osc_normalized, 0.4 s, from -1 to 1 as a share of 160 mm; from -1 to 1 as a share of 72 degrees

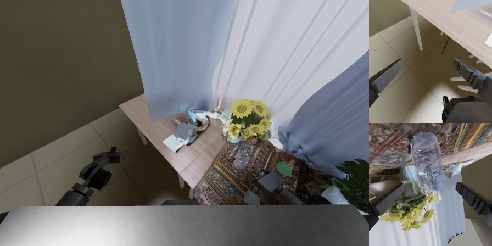R 379 -422 104, 84 46 -30, -43 89 16, 78. L 493 425 113, 72 0 -70, 2 -100 2, 78. Base. Camera 81 1 870, 66 -1 -75, -1 -100 0

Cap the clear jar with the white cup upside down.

[-0.255, -0.054, 0.120, 0.288, 0.294, -0.095, -1.00, 0.000, 0.000, 0.000, 0.000, 0.000, 0.000, -0.99, 0.000, 0.000, -0.001]
